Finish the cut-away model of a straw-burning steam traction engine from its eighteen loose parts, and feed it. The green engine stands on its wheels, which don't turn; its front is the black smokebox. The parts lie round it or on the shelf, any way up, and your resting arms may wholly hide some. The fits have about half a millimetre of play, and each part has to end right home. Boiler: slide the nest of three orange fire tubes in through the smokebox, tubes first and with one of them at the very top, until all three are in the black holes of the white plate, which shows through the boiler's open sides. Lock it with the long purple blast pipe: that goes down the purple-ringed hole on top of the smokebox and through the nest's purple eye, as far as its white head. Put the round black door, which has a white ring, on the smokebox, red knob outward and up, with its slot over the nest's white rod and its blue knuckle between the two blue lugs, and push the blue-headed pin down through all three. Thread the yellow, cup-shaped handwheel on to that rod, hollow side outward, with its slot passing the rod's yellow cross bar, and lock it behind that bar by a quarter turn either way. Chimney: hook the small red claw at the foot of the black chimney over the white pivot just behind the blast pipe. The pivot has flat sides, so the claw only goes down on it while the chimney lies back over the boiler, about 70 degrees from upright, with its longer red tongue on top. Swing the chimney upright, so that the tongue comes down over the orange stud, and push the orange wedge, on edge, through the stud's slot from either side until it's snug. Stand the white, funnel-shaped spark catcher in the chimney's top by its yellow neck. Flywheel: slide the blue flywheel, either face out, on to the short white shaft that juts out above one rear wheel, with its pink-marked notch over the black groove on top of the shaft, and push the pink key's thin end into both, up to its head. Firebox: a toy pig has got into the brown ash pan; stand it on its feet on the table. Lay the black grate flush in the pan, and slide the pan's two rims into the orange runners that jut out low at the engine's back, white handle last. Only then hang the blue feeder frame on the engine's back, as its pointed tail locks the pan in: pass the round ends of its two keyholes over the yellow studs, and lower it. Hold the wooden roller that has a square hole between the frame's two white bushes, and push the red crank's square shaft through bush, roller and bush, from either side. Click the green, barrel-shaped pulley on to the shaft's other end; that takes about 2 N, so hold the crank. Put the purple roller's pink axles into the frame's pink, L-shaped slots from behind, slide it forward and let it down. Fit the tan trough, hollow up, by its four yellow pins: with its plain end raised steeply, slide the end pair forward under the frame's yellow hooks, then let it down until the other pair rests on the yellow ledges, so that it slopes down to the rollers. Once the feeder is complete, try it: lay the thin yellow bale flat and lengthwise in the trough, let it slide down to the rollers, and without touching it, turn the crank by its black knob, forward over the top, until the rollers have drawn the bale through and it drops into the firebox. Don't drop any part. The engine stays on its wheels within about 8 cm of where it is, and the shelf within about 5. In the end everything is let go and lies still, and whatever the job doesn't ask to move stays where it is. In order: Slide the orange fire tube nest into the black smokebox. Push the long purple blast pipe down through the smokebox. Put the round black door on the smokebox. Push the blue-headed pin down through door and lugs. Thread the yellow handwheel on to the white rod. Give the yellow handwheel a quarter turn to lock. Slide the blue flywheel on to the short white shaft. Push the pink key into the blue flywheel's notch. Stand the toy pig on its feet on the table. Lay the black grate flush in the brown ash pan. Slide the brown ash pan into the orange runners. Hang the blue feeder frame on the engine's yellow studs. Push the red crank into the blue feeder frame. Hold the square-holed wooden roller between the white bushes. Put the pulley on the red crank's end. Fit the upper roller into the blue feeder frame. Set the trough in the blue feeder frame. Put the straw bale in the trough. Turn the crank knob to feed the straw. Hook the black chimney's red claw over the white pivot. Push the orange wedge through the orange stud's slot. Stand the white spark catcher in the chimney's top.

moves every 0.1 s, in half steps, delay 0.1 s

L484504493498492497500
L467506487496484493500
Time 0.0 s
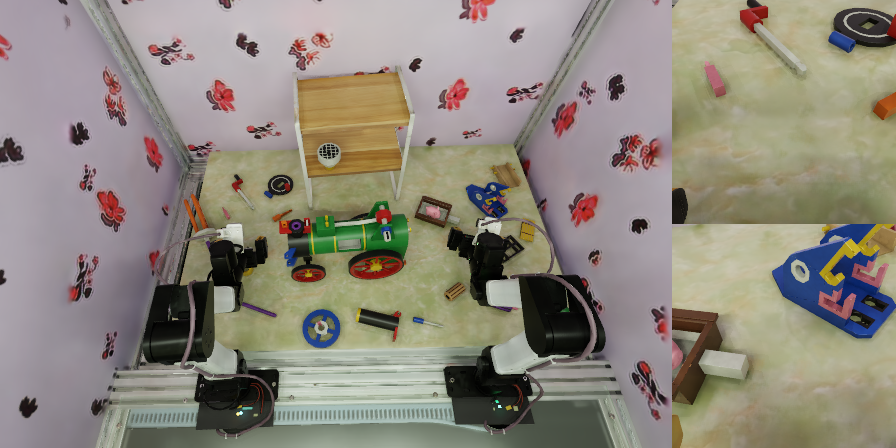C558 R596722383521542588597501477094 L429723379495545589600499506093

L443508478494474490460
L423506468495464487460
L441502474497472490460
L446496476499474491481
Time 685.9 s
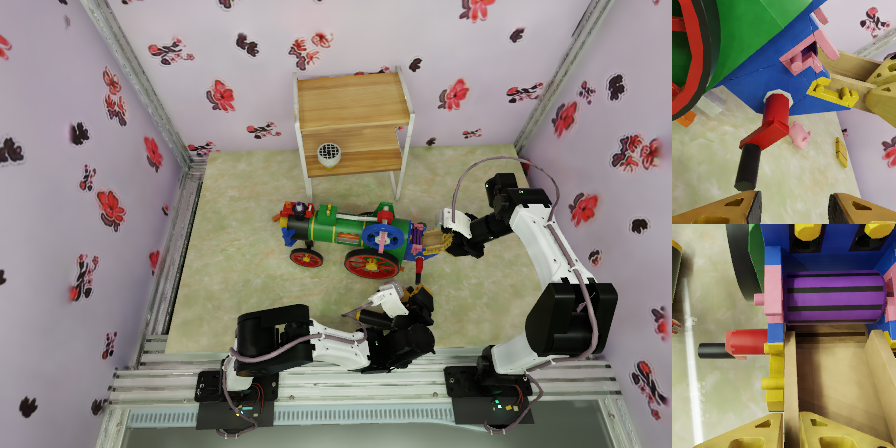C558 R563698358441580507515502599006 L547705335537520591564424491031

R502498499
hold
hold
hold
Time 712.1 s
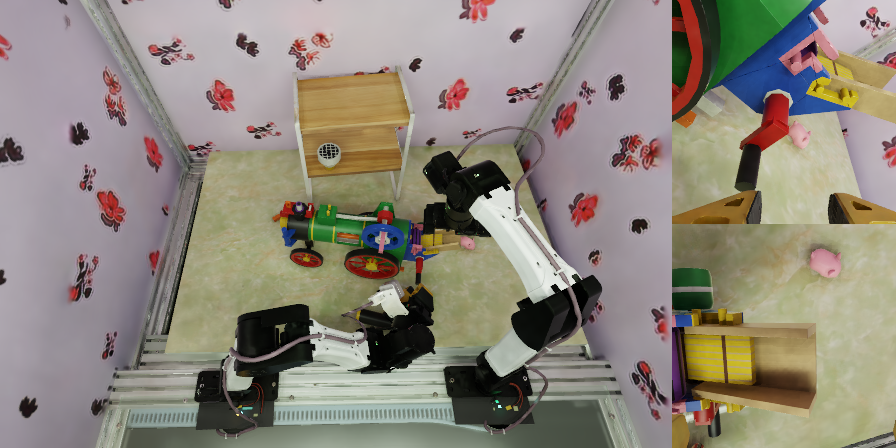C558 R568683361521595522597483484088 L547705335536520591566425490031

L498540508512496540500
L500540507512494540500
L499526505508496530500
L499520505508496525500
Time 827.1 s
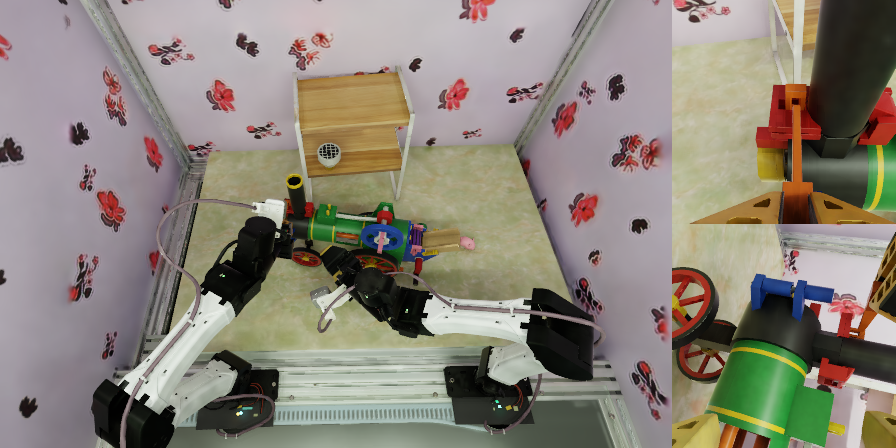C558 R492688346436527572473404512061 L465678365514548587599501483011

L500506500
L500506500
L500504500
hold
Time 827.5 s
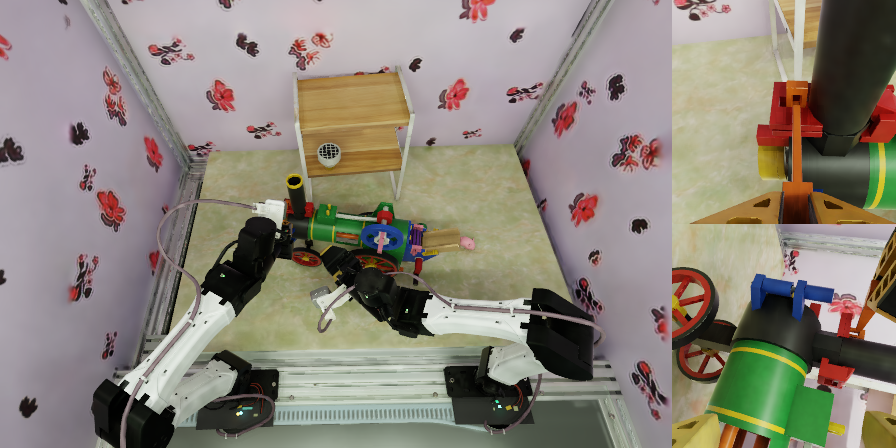C558 R492688346436527572473404512061 L465679365514548586599501483011

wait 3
L499500503
L498502508502500499490
L497502506
L500500507
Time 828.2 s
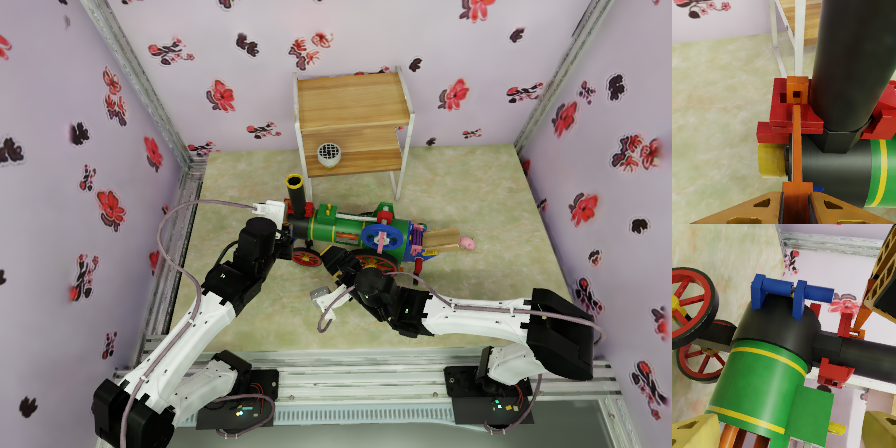C558 R492688346436527572473404512061 L465680364514549586599502483011

L501494506
L501496506
L502496508
L502496508
L502496508
L502496508
L504496507
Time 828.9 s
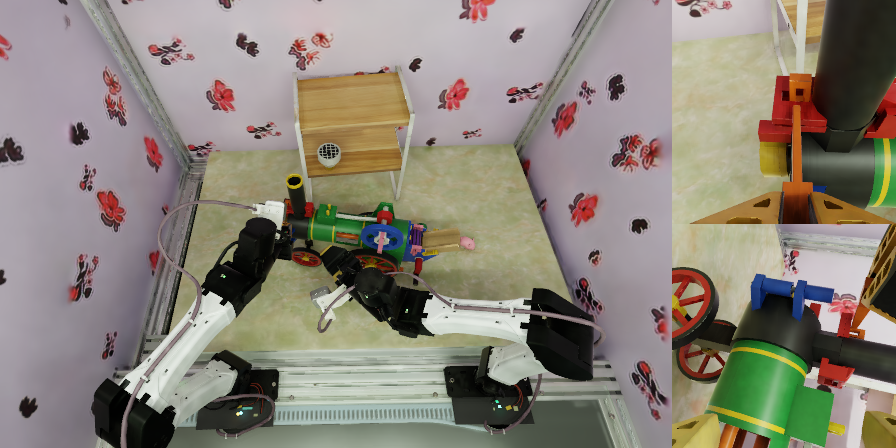C558 R492688346436527572473404512061 L465680365513548587599501484011

L504498507
L505498504
L504498502
L503498501
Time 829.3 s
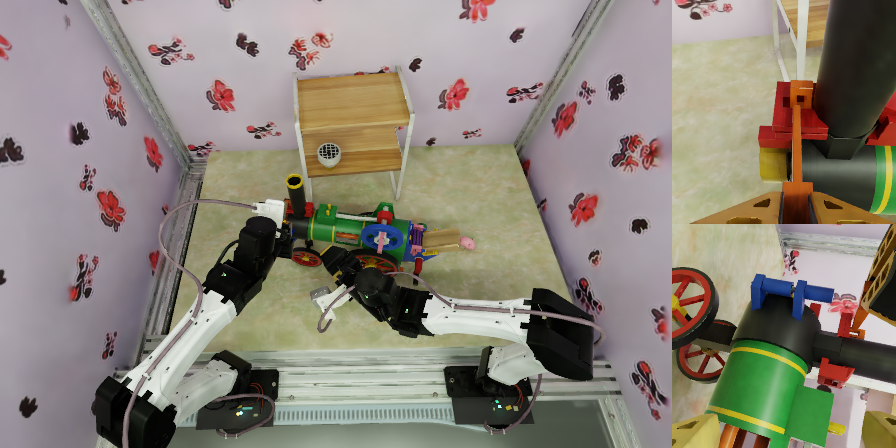C558 R492688346436527572473404512061 L465680366514548587599501484011

L501498502
L501498502
L502498503
L500498504
L500496504
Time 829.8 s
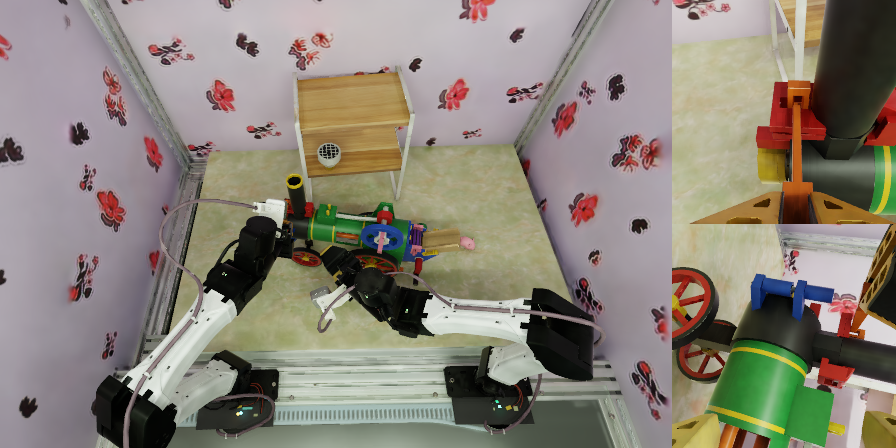C558 R492688346436527572473404512061 L465680366514548587599501483011

L499494503
L501496502
L501496502
L499496503
L501496502
L499496503
L499496503
L499496503
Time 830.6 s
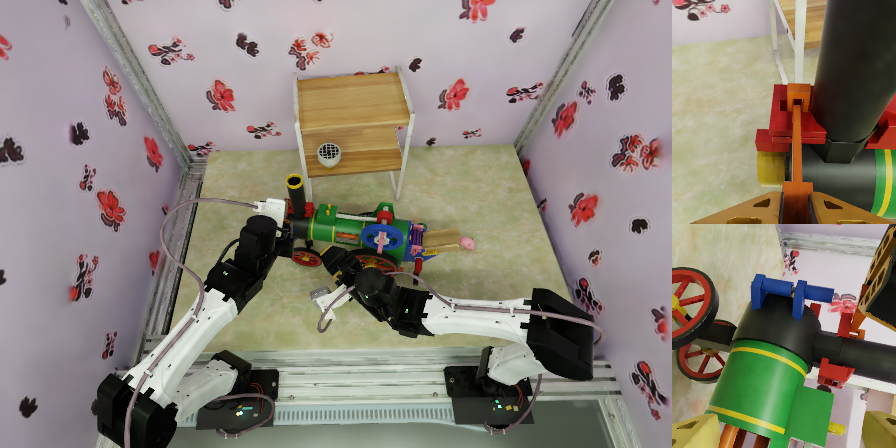C558 R492688346436527572473404512061 L465680367514548587599501483011

L501496502
L501496502
L501496502
L499496503
L499496503
L499496503
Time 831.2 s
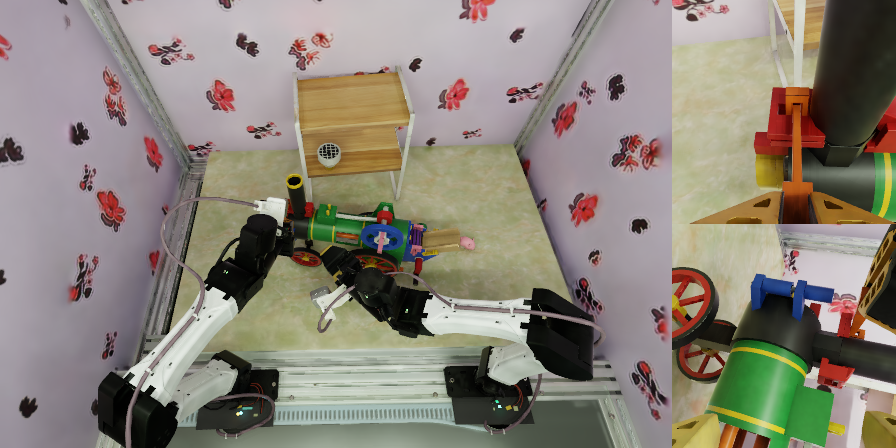C558 R492688346436527572473405512061 L466680367514548587599501483011

hold
L499500503
L500500504
L500500507
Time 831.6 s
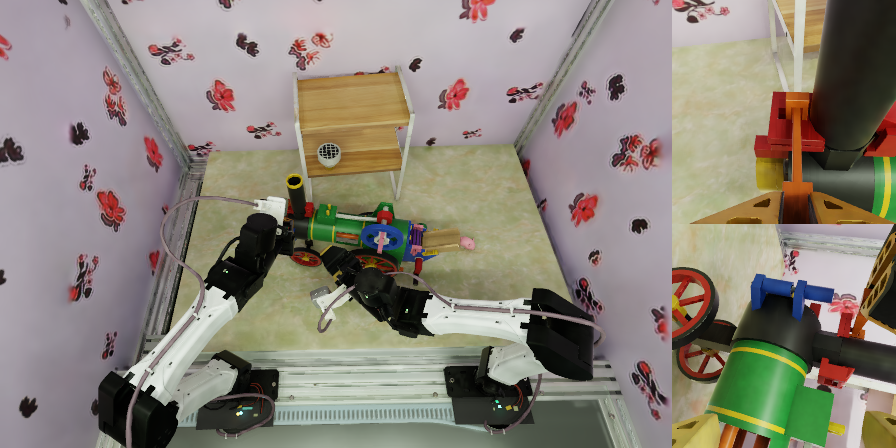C558 R492688346436527572473405512061 L466680367514548587599501483011

L502498511
L501498513
L502498515
L501498518
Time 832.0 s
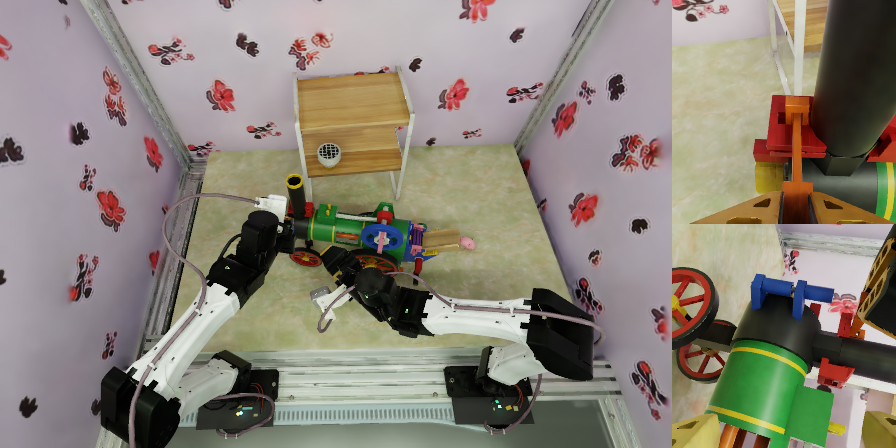C558 R492688346436527572473405512061 L466680369514549586599501483011

L502496515
L503498517
L504498519
L503498517
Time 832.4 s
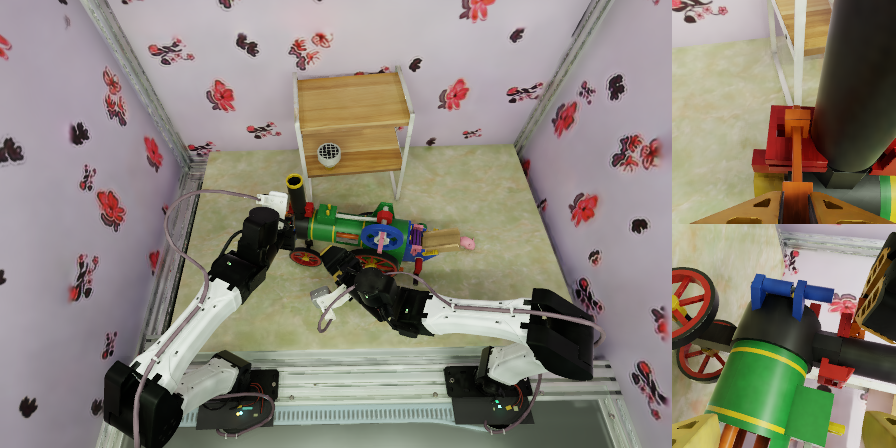C558 R492688346436527572473405512061 L466680371514549586599501483011

L501498513
L500498507
L500498504
L500498504
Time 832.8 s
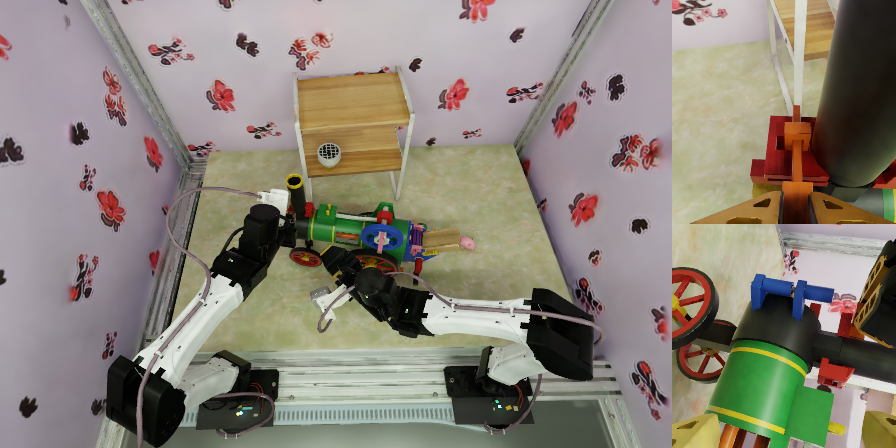C558 R492688346436527572473405512061 L466680372514549586599501483011

L500498504
L500498504
hold
hold
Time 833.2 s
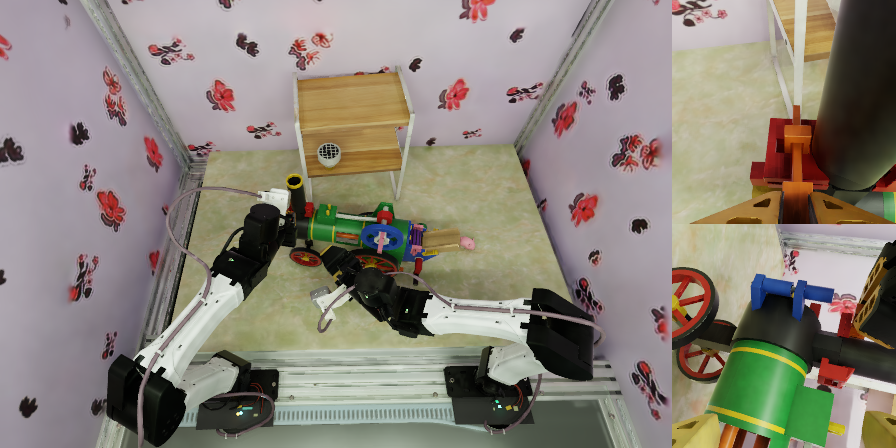C558 R492688346436527572473405512061 L467680373514548586599501483011

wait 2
L499498503
L500498504
L500498504
L502498503
L501498506
L501498506
L500500500
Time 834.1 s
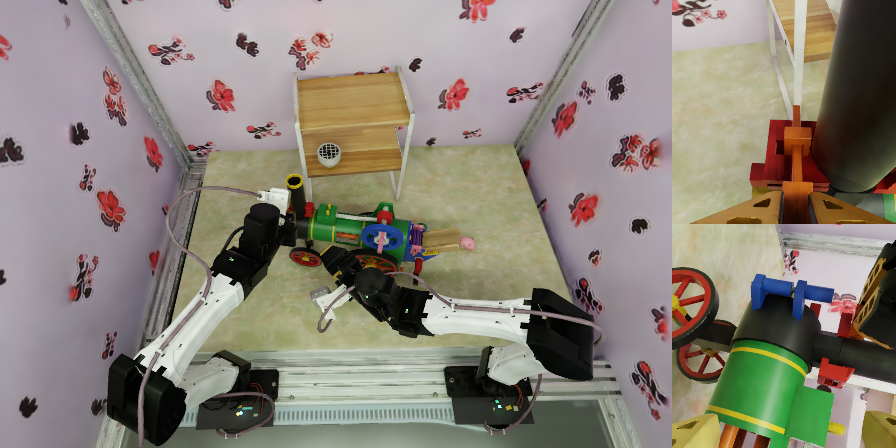C558 R492688346436527572473405512061 L467680373514548586599501483011

L500500500
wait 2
L502502496500500500514
L503504494500500500514
L500506488498500501512
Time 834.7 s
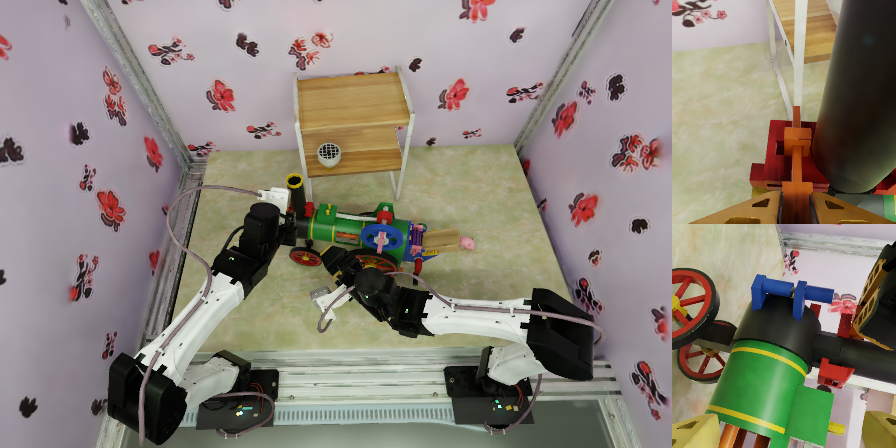C558 R492688346436527572473405512061 L467680373514548587599501483018

L498512480495500503500
L492512467491498505500
L487510454490498506500
L486490436493498504500
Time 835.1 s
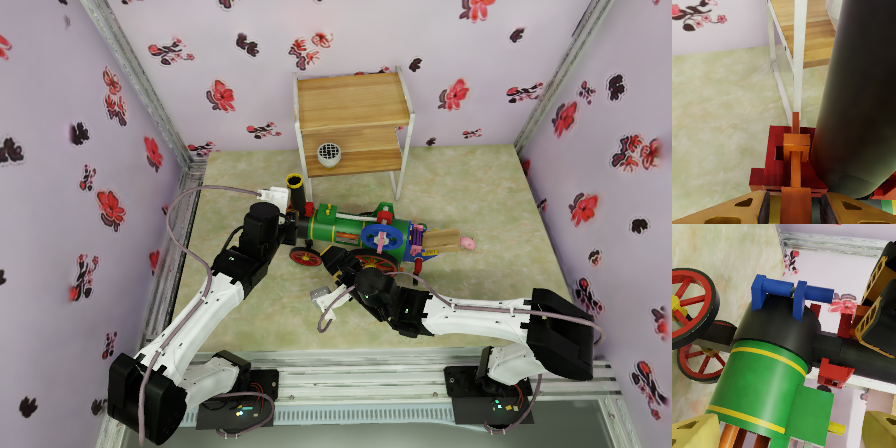C558 R492688346436527572473405512061 L466679373515547587599501483024

L488472424498500501500
L489482437
L488502456492498502500
L489522474487496505500
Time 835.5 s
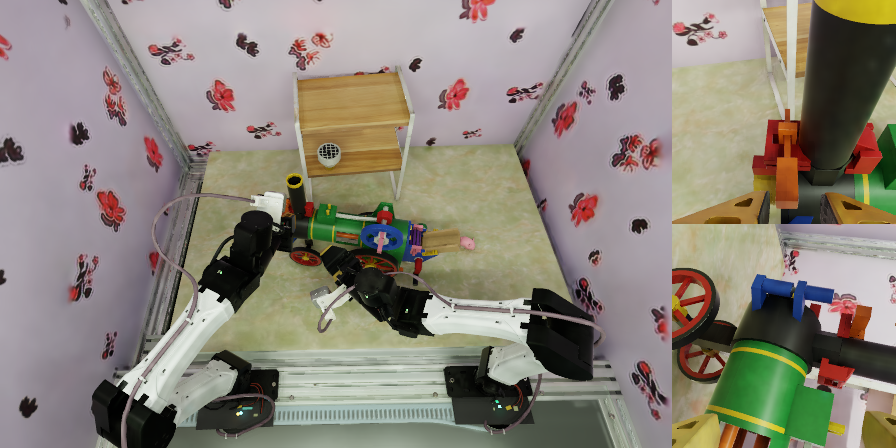C558 R492688346436527572473405512061 L466672366517542589598500481024

L492528479484496505500
L493524481488496503500
L493520481488496503500
L495520484490496503500
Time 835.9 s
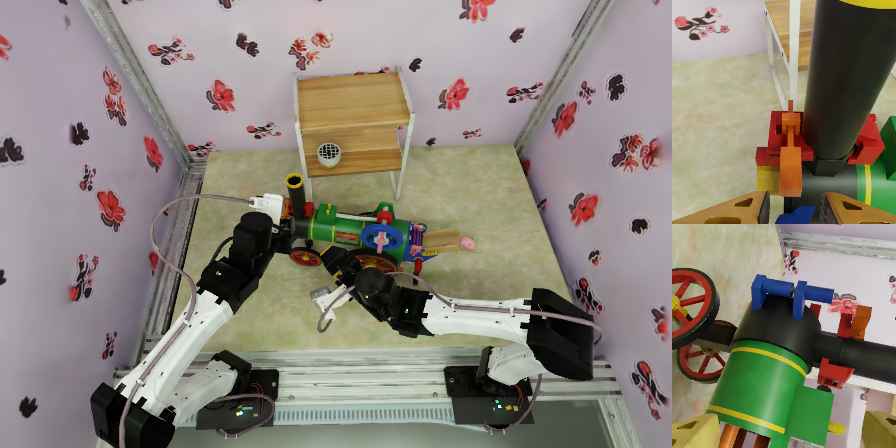C558 R492688346436527572473405512061 L466674365516545588598501482024

L495514487492498502500
L495506491
L495500496
L496496498
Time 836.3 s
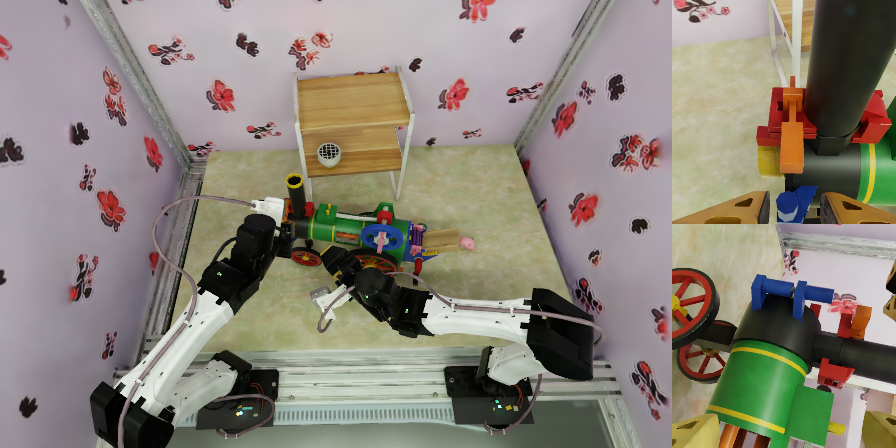C558 R492688346436527572473405512061 L465676363514550586598501483024

L498492501
L498494501
L499496503
hold
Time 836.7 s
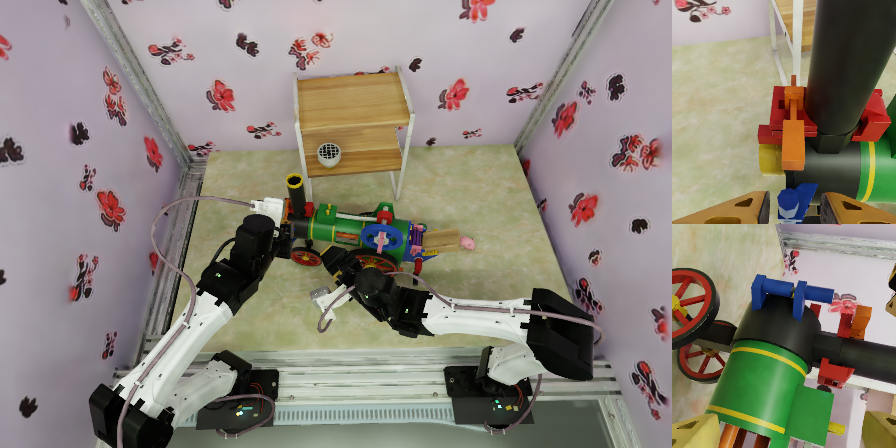C558 R492688346436527572473405512061 L465676363514549586598501483024

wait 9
R525512495493508492500 L500480500504498502500
R549524489487514487500 L500464500505498509500
R573510482484520489500 L505438504510498508500
R588492480484522496500 L509432507511496510500
R596488481483524498500 L513436511508496509500
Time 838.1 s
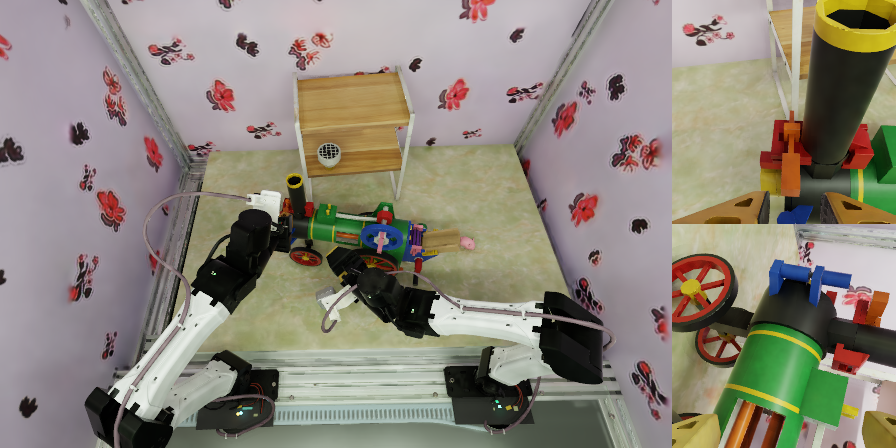C558 R499686345441533574471406518061 L466663364515541590599501483024

R574504484486520496500 L508470509500494512500
R575514486485520495500 L508474514500492512540
R580516486483522494500 L512470516502490511540
R592508483481524495500 L519452524507490508538
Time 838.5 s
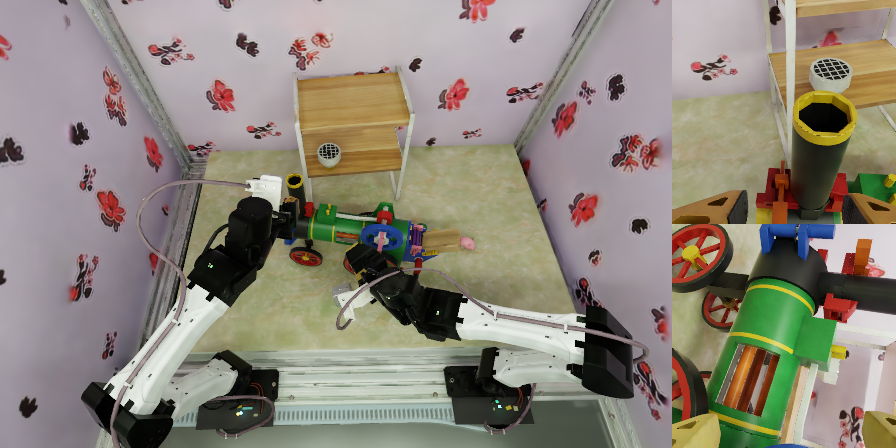C558 R509683343446537576474407526061 L469653366514535592599502485063

R575502489486520499500 L513466518504490507518
R575500489486522499500 L514468524505486504509
R575500489484522500500 L521466532506484503500
R586490489480526502500 L532456542509482499500
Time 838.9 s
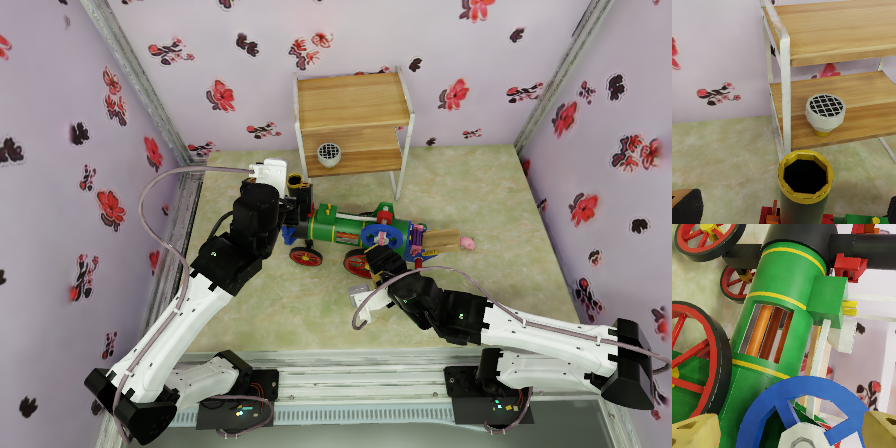C558 R519681340451542577476409534061 L472642370511529595599502488080

R570484493486522504500 L522472533506484499500
R569476499486524508500 L528476539509482495500
R570476501486524511500 L536476549509478492500
R577472501483526515500 L552468560513478487500
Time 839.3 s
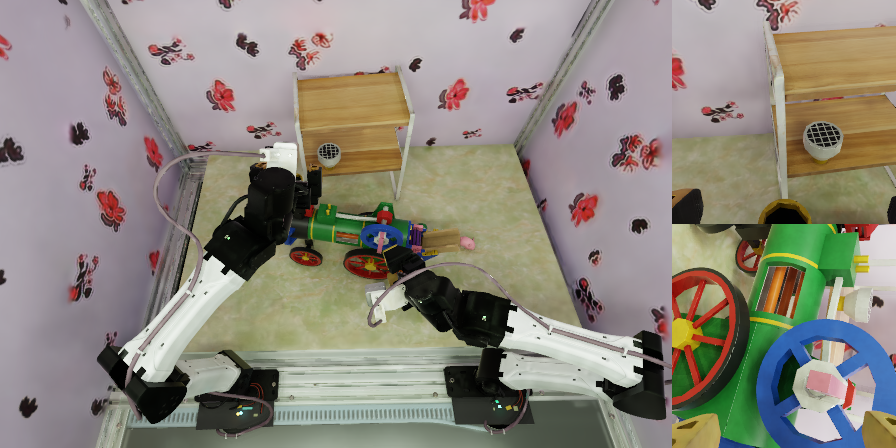C558 R527679339456546577481411542061 L476637375506525597600502493080

R576468506482526517500 L558484568512476486500
R570474508481526518500 L557500569510474485500
R561484508481522518500 L556510567510474485500
R552494513480520517500 L553528566508474486500
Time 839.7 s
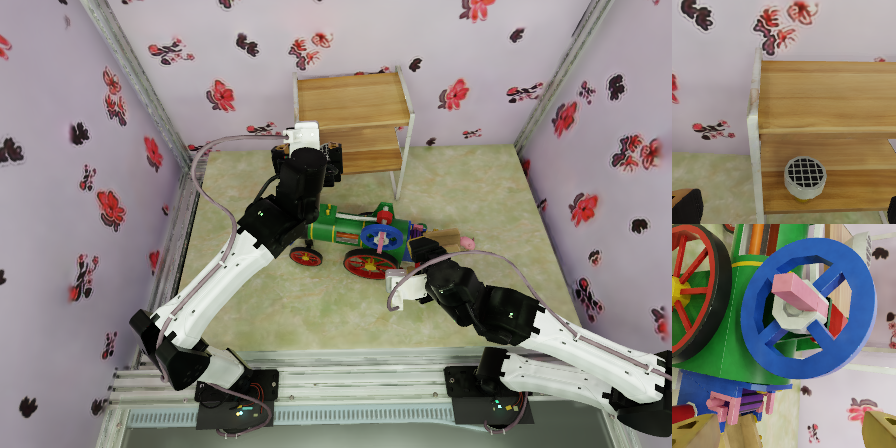C558 R540674342465548580496413550061 L487634386498520598600495503080

R548498518481520518500 L551544563507474489500
R543498521481520518500 L548552562506474490500
R538502524481518518500 L543564558505474492500
R535506528481518518500 L539572554503476494500
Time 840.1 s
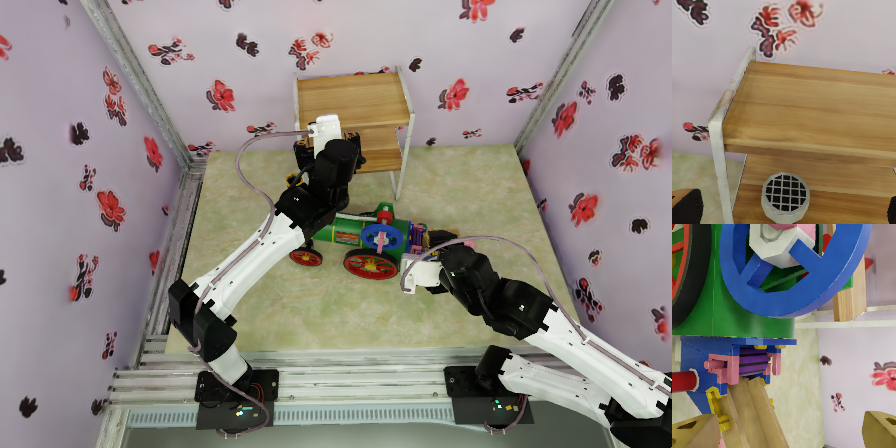C558 R548675346472552580507418556061 L494639395490518598599492512080

R532510535482520517500 L534578550501476495500
R515508521485512514500 L525556534501482497500
R517512525487514513500 L517562532501482497500
R525516531487518510500 L509570532500482500500
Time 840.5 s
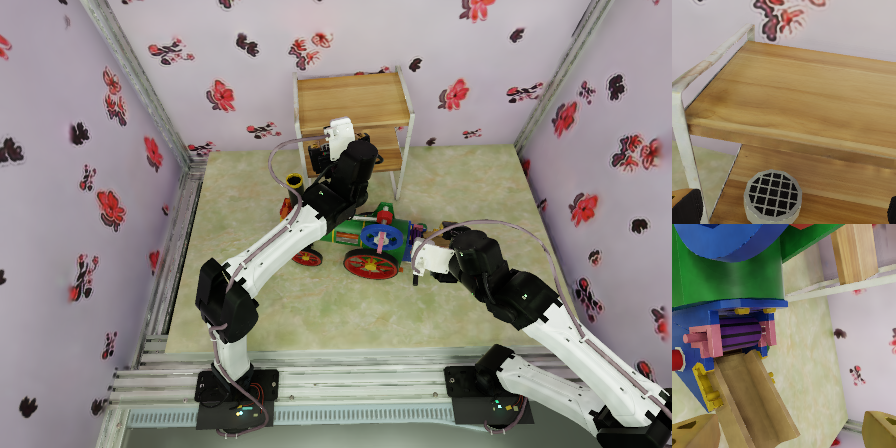C558 R555677352478558579519423561061 L498649403481518597597491521080

R540522544484524509500 L510586541498480501500
R525514531489516509500 L509580534497484502500
R505502516495508508500 L504588530494484506500
R490490503500500507500 L496588528494482506500
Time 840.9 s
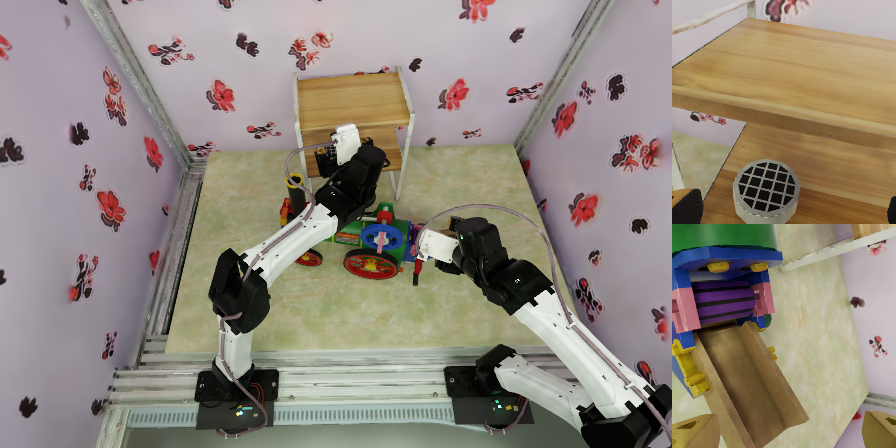C558 R561682357487563577526428564061 L500657407477519595596491525080

R489488502501500506500 L490594531494480506500
R489488502501500506500 L489590529492482507500
R489488502501498506500 L488588523492486510500
R492490502 L486576515493488509500
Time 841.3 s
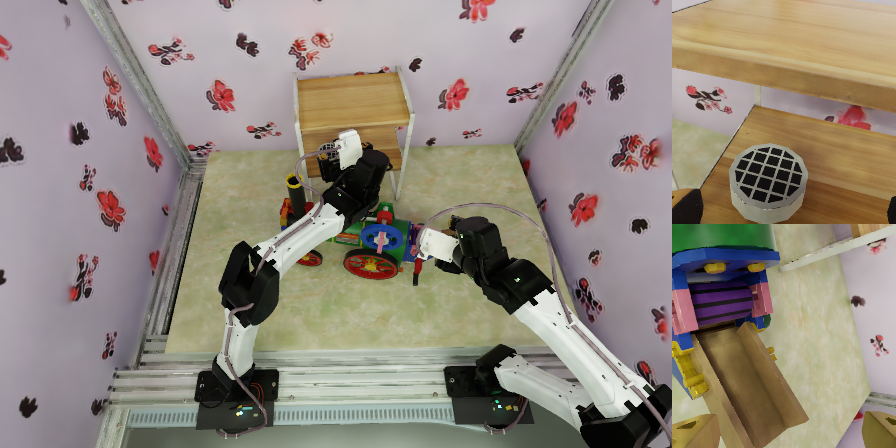C558 R561681357487562577528428563061 L500667411471521594595493531080

R494496501 L485572514493488509500
R496500500 L484582512490488511500
L486590511487488513500
L488590507487490513500
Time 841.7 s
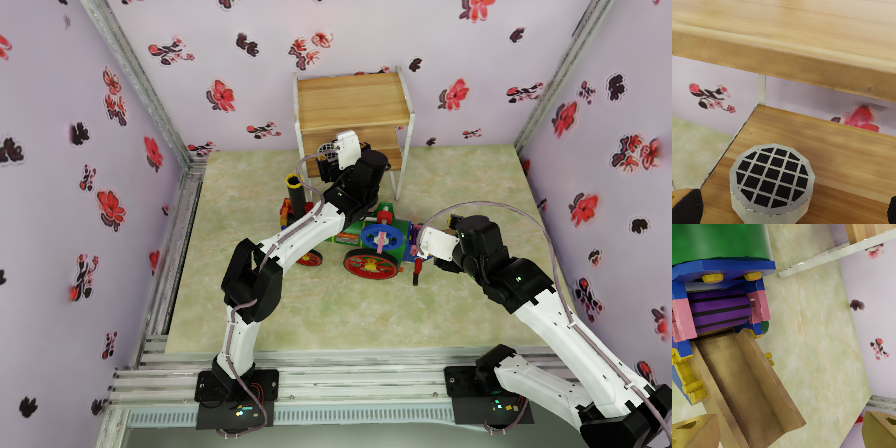C558 R561680357485562577529428564061 L499669413469520593594492533080

L487584505488490512500
L487580505488490512500
L487580505488490512500
L487580505488490512500
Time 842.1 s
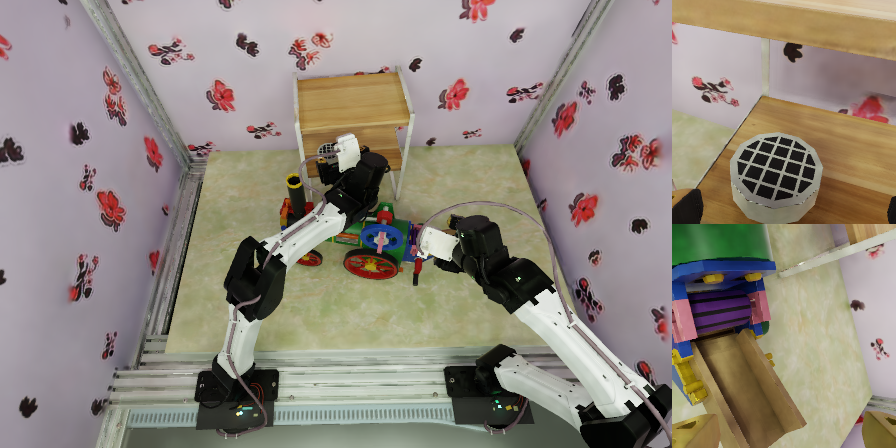C558 R561680357485562577529428564061 L498673414468521592594494534080

L488574503488492512500
L489568502490492511500
L488564500490492511500
L490564499490492511500
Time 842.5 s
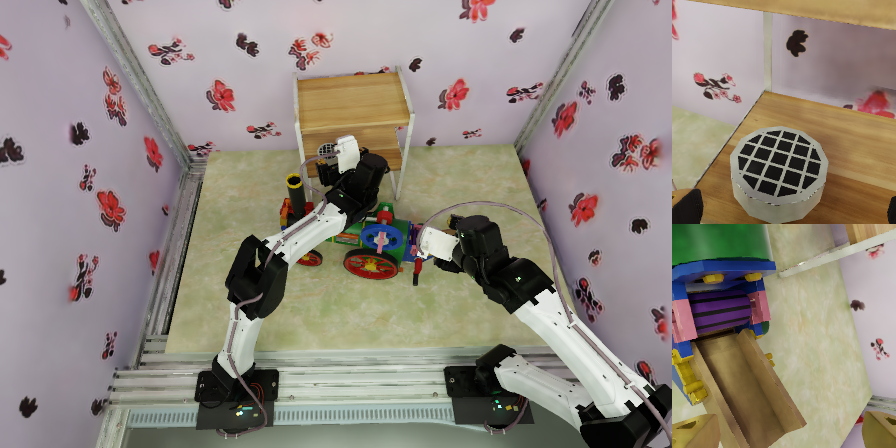C558 R561680357485562577529428564061 L498674414467522592594495535080

L490564499490492511500
L490564499490492511500
L491556501492494510500
L495536499494496506500
L495508499
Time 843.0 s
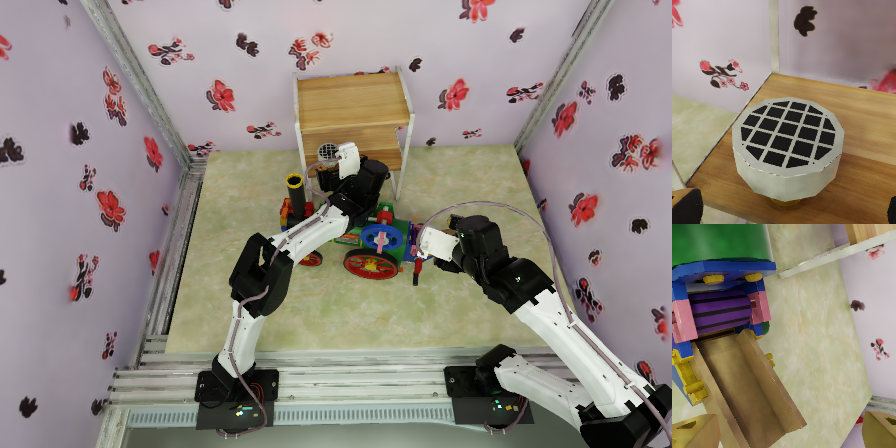C558 R560680357485562577529428564061 L497683414464524590593501537080

L497492499
L499492498
L500492500
L500492500
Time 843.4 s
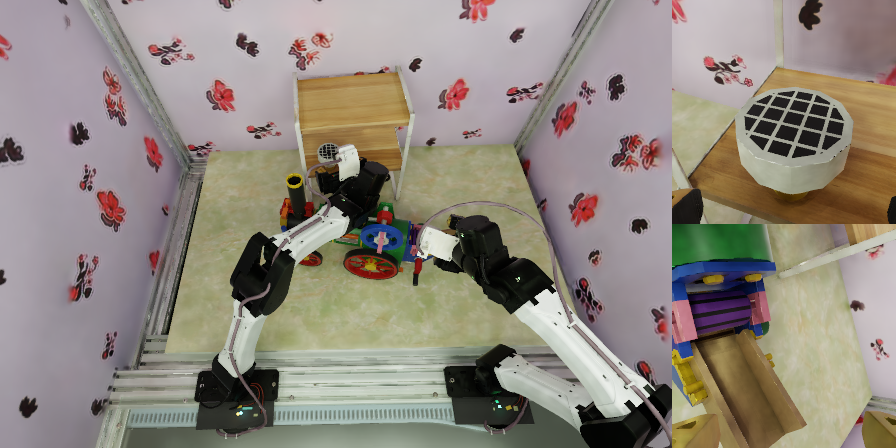C558 R560680357485562577529428563061 L497683414463524590592501538080

L500492500
L500492500
L500492500
L500492500
L500492500
L502494499
L502494499
L502494499
L502494499
L502494499
L502494499
L500494500
L500494500
L499494505
L497496511
L495500515
L492506518
L496514521
L501514518
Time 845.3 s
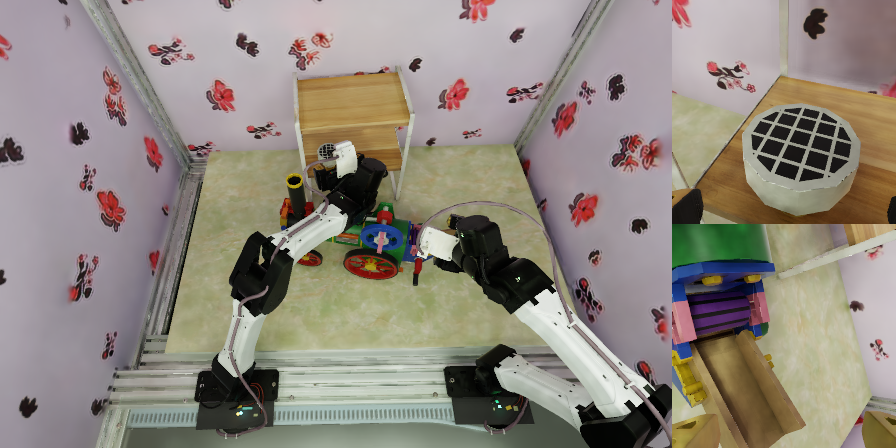C558 R560680357485562577529428563061 L494681416462523589592499540080

L504520519497506502500
L505528520496506505500
L504530526496506505500
L503530528496506505500
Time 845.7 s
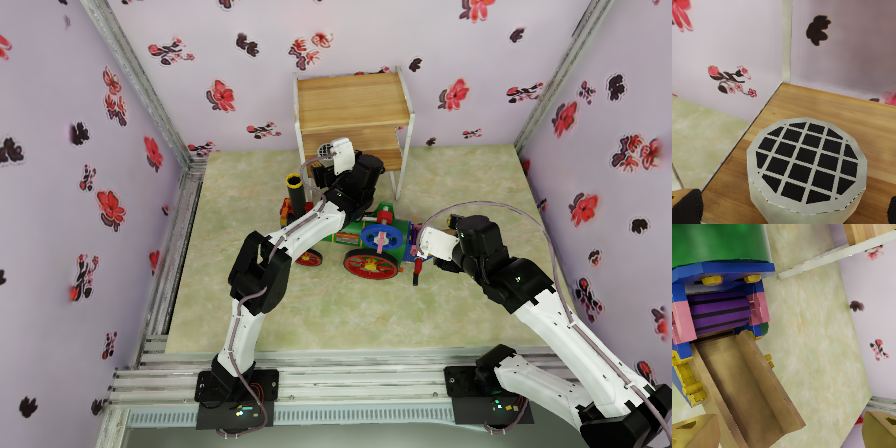C558 R560680357485562577529428563061 L493680417462523589592499540080

L504532530497506502500
L508534525497506502500
L512534521497506502500
L516532516497506502500
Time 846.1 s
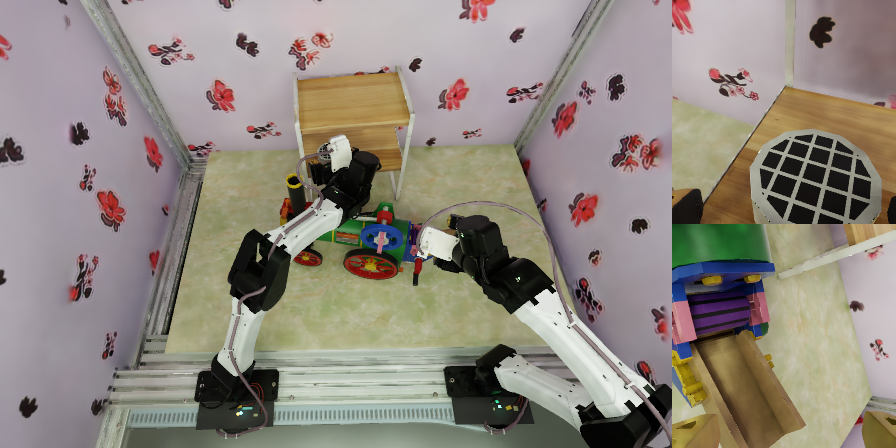C558 R560680357485562577529428563061 L492680419462523589592499540080

L514530520497506502500
L510532524497506502500
L509534523498506504500
L507538524496504505500
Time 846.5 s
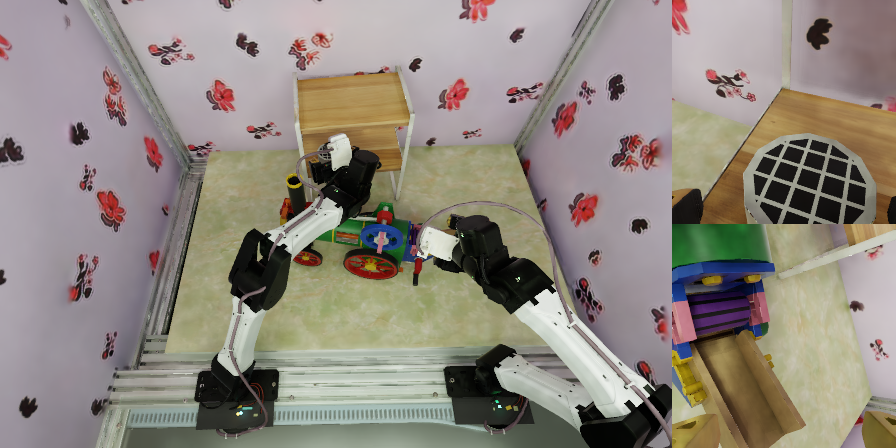C558 R560680357485562577529428563061 L492680420462523590592499539080

L508538525498504504500
L508538530497506502500
L507536531497506502500
L506532526497506502500
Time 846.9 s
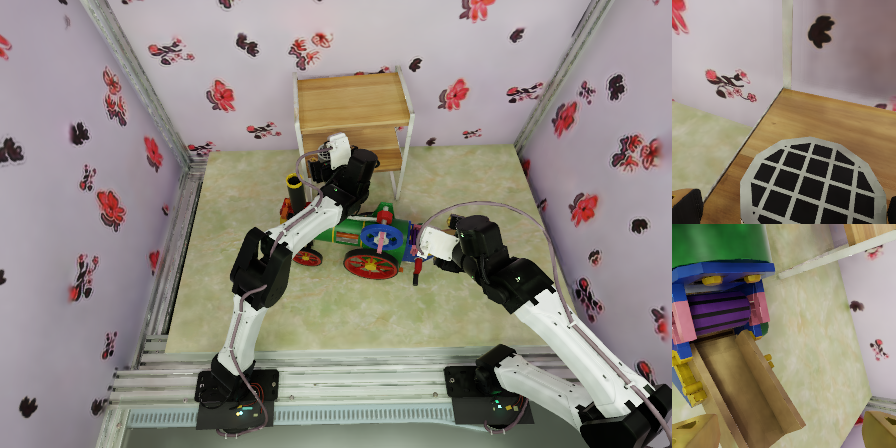C558 R560680357485562577529428563061 L491681422462523589592499540080

L509530520
L514532515497506502500
L514532515497506502500
L513532513
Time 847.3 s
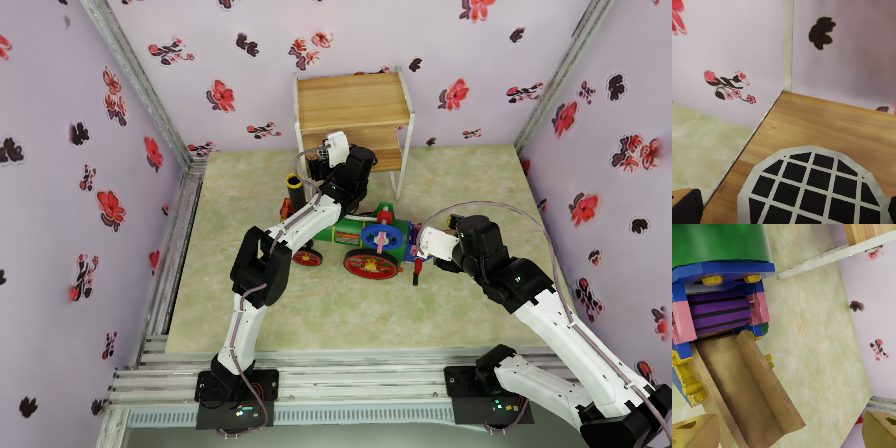C558 R560680357485562577529428563061 L491681424462523590592499539080

L512530512
L500500500500500500500
L500500500
L496490498
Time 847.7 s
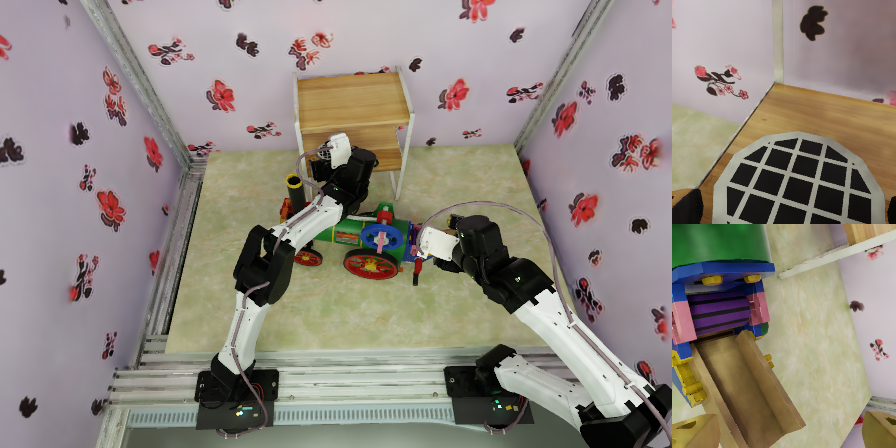C558 R560680357485562577529428563061 L492684425463524590593500538080

L496488498
L496490498
L496490498
L499494494
L504498491501500502500
L500502493
L494504494500498500500
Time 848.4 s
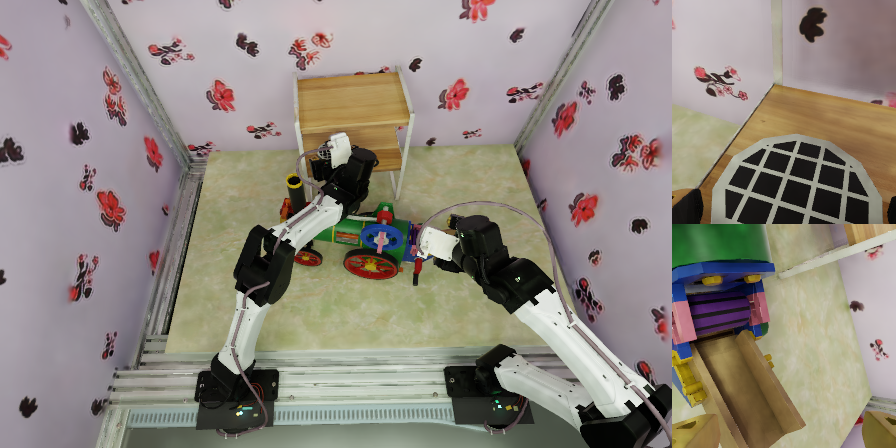C558 R560680357485562577529428563061 L492683425464524590593500538080

L494506497
L495508499
L495508499
L496508498
L496508498
L496506498
L496508498
L496506498
L496508498
L496506498
L496504498
hold
